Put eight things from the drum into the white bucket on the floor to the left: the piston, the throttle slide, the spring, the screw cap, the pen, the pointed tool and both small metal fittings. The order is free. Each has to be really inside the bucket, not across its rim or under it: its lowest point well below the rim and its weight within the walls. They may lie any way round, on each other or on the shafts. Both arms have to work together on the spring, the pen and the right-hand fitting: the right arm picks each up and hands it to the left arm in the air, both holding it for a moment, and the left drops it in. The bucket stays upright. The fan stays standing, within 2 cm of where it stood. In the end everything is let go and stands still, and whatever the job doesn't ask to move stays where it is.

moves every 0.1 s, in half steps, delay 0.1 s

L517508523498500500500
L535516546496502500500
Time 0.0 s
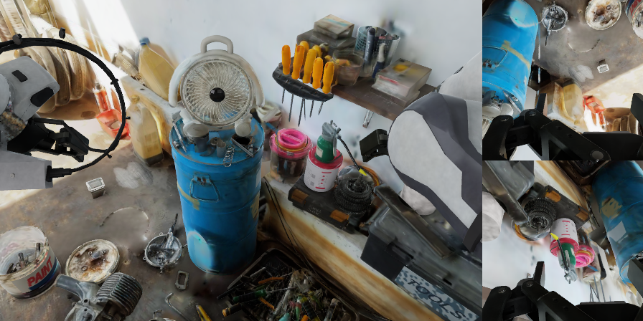C543 R573608366495587549400498493088e569565215 L419607357497588548400501491088e443564210

L541520556
L554524571494502498500
L560524579492502496500
L560520579490502497500
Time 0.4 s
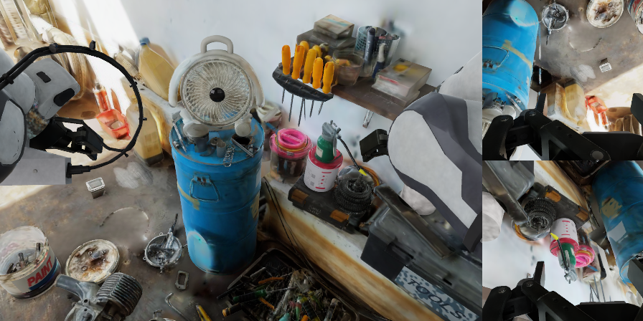C543 R573608366495587549400498493088e569565215 L424611365496588547400499493088e442558216

L563518585490502495500
L565518589490502495500
L561516585490502495500
L563518587488502495495
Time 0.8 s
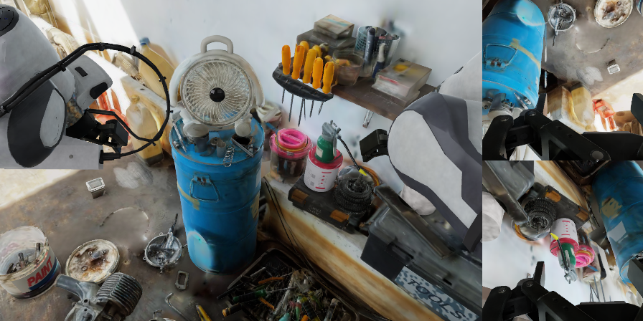C543 R573608366495587549400498493088e569565215 L432615375497590543400499495088e440549228

L565518589488502497495
L563516585490502497495
L565518589490502495500
L565520589490502495500
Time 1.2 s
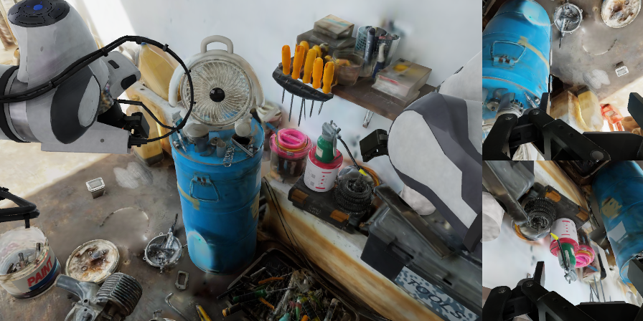C543 R573608366495587549400498493088e569565215 L440618385497592538400498498084e440543242

L563518585490500495500
L565520587490500495500
L567520588490502495500
L565518585490502495500
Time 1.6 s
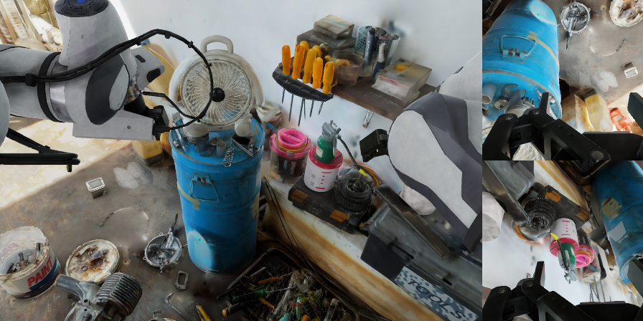C543 R573608366495587549400498493088e569565215 L447622395498594534400498499084e441539256

L565520587490502495496
L567520588490500495500
L563520583490500497500
L565522583488500497500
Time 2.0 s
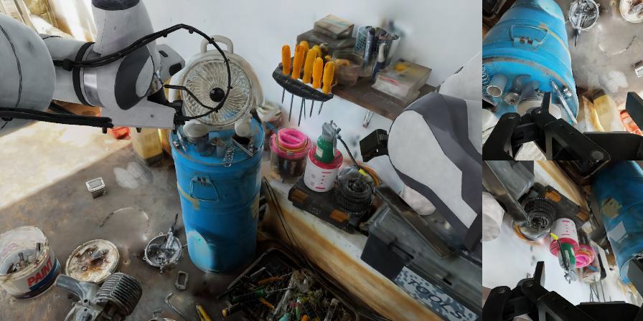C543 R573608366495587549400498493088e569565215 L455626407499595531400499502079e442538271

L565522583488500497500
L558520579490500499500
L554518577492500498500
L548516569492498500500
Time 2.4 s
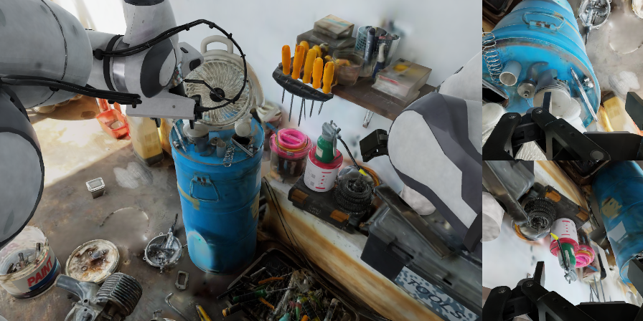C543 R573608366495587549400498493088e569565215 L464629417501596527400501503079e443539284

L541512560494498502500
L533508552494498502500
L524504541
L518502533
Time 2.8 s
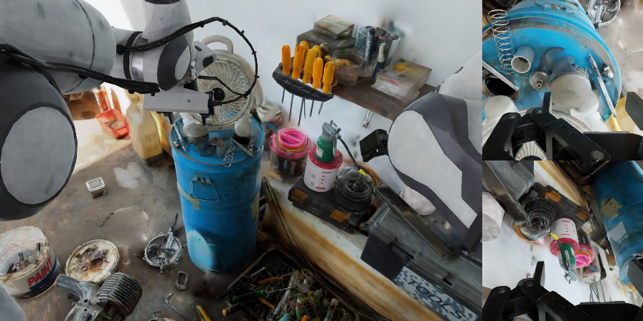C543 R573608366495587549400498493088e569565215 L469632424503597525400502503079e444541293

L514500529
L513500525
L513500523
L513500523
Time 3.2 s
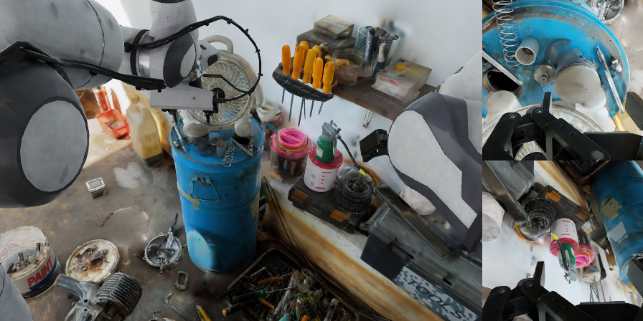C543 R573608366495587549400498493088e569565215 L471633427503597525400502503079e445542297

L511500523
L511500521
L507498518
L505498514
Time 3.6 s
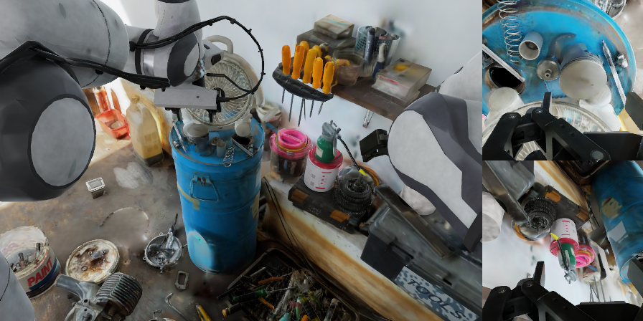C543 R573608366495587549400498493088e569565215 L473633429503597525400502504079e445543299

L503496510
L500496508
L500496506
L500496506
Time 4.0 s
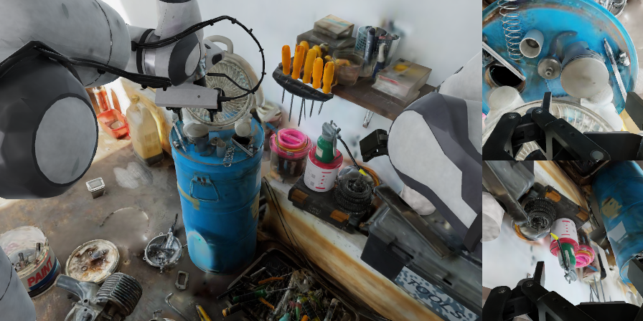C543 R573608366495587549400498493088e569565215 L473633429502597525400502503079e445543300

L502496506
L502498506
L502498504
L502498504
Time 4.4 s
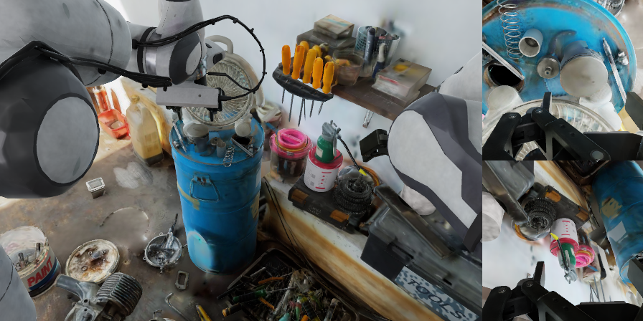C543 R573608366495587549400498493088e569565215 L473633430502597524400501503079e445544300

hold
hold
hold
hold
hold
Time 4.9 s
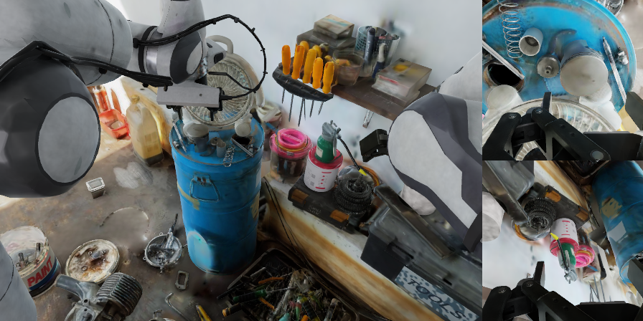C543 R573608366495587549400498493088e569565215 L473633430501597524400500502079e445544301

hold
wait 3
L500520496
L500538492
L499540490
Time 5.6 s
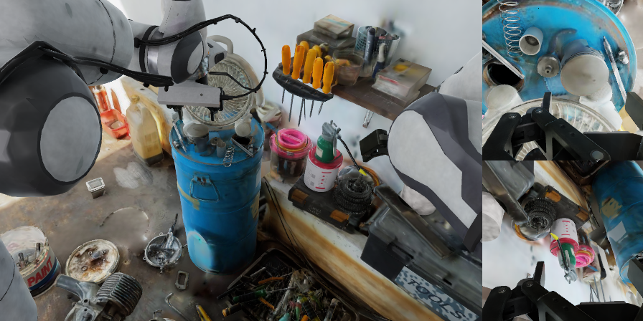C543 R573608366495587549400498493088e569565215 L473634430500597523400500502080e445544301

L499546490
L500542492
L500538492
L498530492
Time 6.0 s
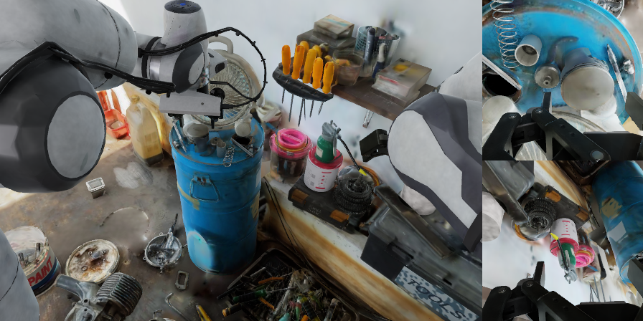C543 R573608366495587549400498493088e569565215 L473640429500597522400500502080e446545303

L498524494
L498522494
L498522494
L498518494
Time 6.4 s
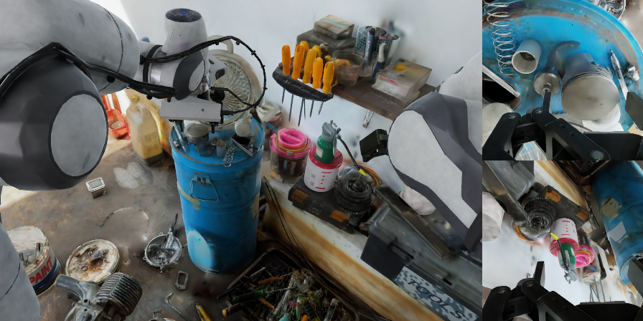C543 R573608366495587549400498493088e569565215 L473644429500597522400500502080e446545304

L498520494
L498520496
L498516496
L498510496
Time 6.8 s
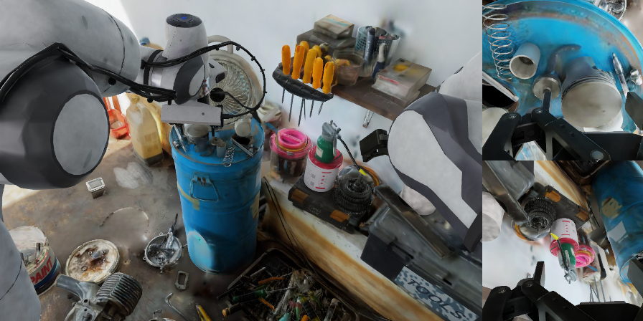C543 R573608366495587549400498493088e569565215 L473646429500597522400500502080e446546304

L498506496
L498504494
L498504494
L498504494
L496504494
L496504494
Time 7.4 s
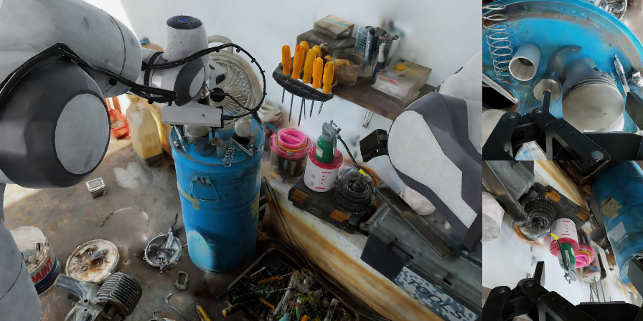C543 R573608366495587549400498493088e569565215 L473647429501597523400500503080e446546305

L496502494
L496500494
L496498494
L496498494
L496498494
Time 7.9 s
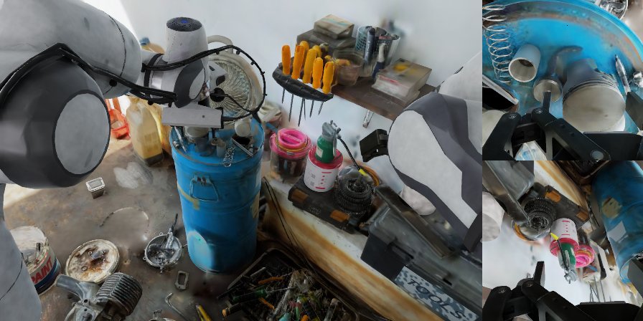C543 R573608366495587549400498493088e569565215 L474647429501597523400500503080e446546305

L496498494
L494498494
L494496494
L494494494
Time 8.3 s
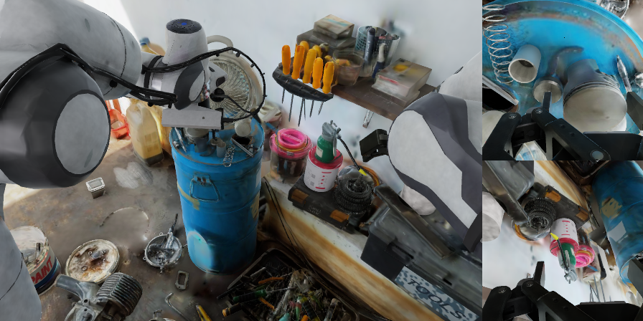C543 R573608366495587549400498493088e569565215 L474648429501597524400500503080e446546305

L494494494
L496494494
L496494494
L498494494
L498496496
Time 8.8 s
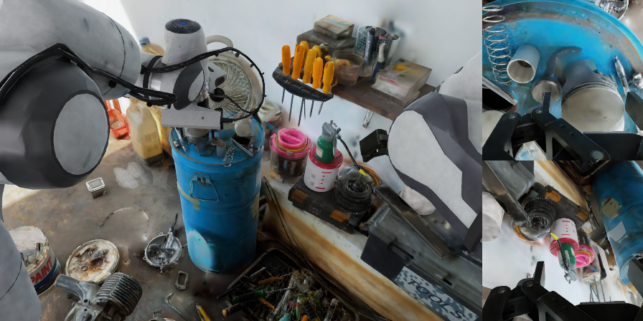C543 R573608366495587549400498493088e569565215 L473647429501597524400500502080e446545304

L498496496
hold
hold
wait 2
L500500498500498500460
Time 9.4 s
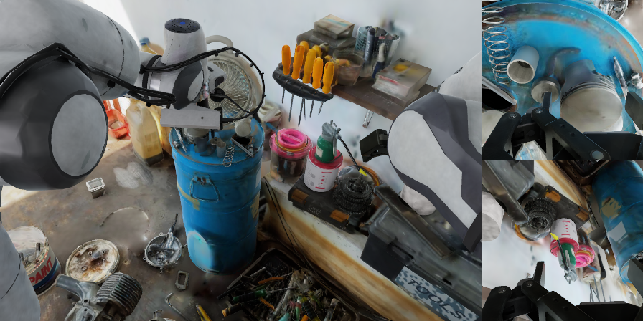C543 R573608366495587549400498493088e569565215 L473647429501597524400500502080e446545304

L500500500500498500460
L500500500500500500460
L502500500500500500460
L502500500500500500460
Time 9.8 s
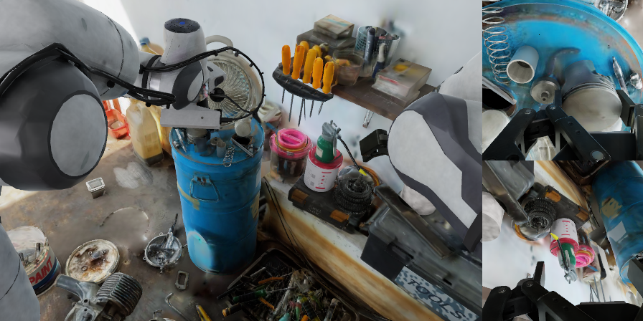C543 R573608366495587549400498493088e569565215 L473647428501597524400500502059e446545304

L502500500500500500460
L502500500500500500460
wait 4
L500486500
L500470500
L494446500
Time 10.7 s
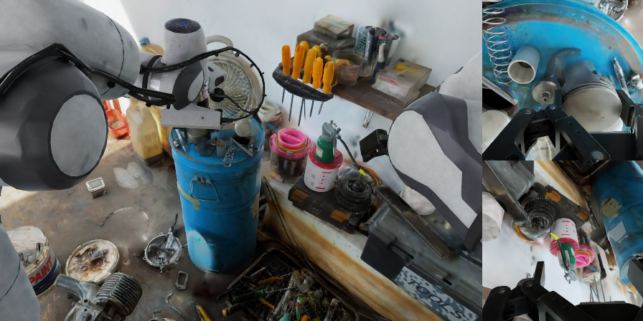C543 R573608366495587549400498493088e569565215 L473646428501597524400500502059e446545303

L490426499
L480430495
L474442495
L472460496
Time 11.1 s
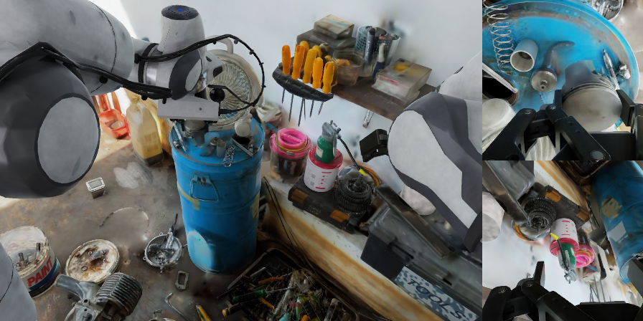C543 R573608366495587549400498493088e569565215 L471638428499597525400499501059e445543300

L474474495
L478482495496504498490
L482484495496506496490
L484484495496506496490
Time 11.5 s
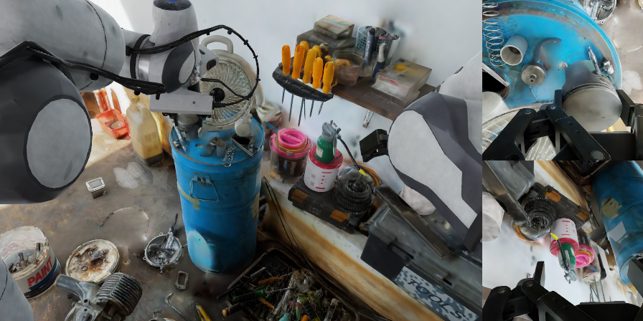C543 R573608366495587549400498493088e569565215 L467635427498597525400498499059e444542297

L484484493496506496490
L486484493496506496490
L492486492496506496490
L496488494498506494490
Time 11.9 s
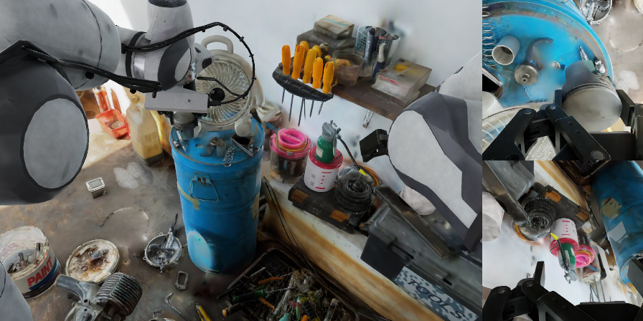C543 R573608366495587549400498493088e569565215 L465634427497597525400498499059e444542297

L500490494498506494490
L502492496498506494490
L502492496498506494490
L502492498498506494490
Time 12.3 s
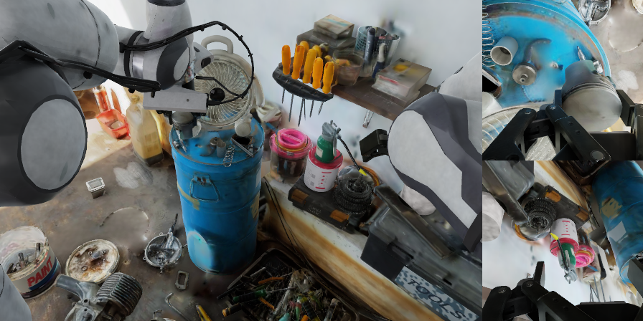C543 R573608366495587549400498493088e569565215 L464634427497597525400497500059e444542296

L502492498498506494490
L502492498498506494490
L502492498498506494490
L502492498498506494490
L502492498498504494490
L502494498
L504496498
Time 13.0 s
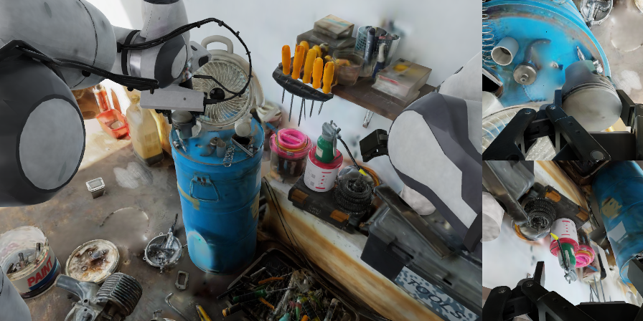C543 R573608366495587549400498493088e569565215 L464633426500597525400499501059e444542296

L508498498
L508500498
L506500500
hold
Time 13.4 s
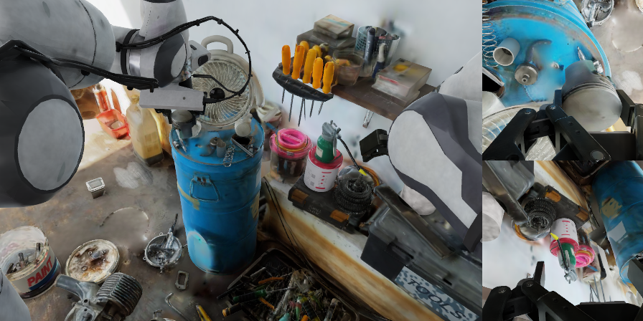C543 R573608366495587549400498493088e569565215 L464633426500597525400500501059e444542296

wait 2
L474506495498498500490
L445512489498494500490
L429516486498492502490
L417520481500490502490
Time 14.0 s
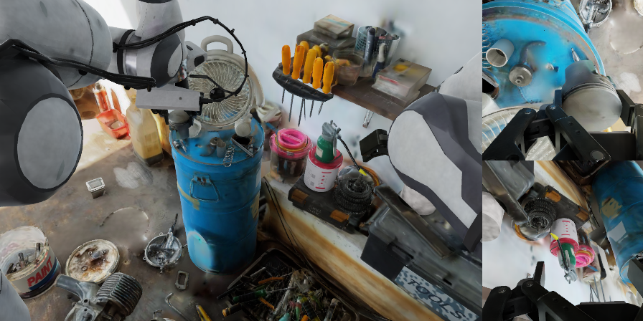C543 R573608366495587549400498493088e569565215 L459634425499597523400500499059e443542295

L413522477502488502490
L413524477502488502490
L411526477504488502490
L411528479504486502490
